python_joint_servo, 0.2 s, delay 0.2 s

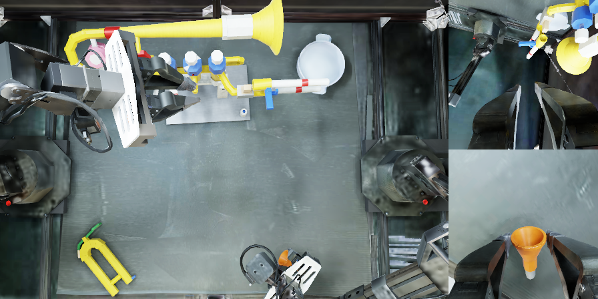R joints 41 20 12 -15 72 87, -201 -168 50, 35 -2 -94, 74 -61 28, 39. L joints 21 -11 -3 166 -58 3, 120 35 391, 7 -75 -66, 94 26 -20, 16. Camera 1 -5 857, 8 -2 -100, 0 -100 2
right.servo_j([0.708, 0.346, 0.209, -0.268, 1.264, 1.510])
right.gripper.move(0.039)
left.servo_j([0.370, -0.195, -0.045, 2.905, -1.008, 0.049])
left.gripper.move(0.016)

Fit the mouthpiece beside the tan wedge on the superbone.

right.servo_j([0.612, 0.337, 0.098, -0.352, 1.424, 1.311])
right.gripper.move(0.000)
left.servo_j([0.402, -0.313, 0.093, 2.917, -0.964, 0.047])
left.gripper.move(0.015)
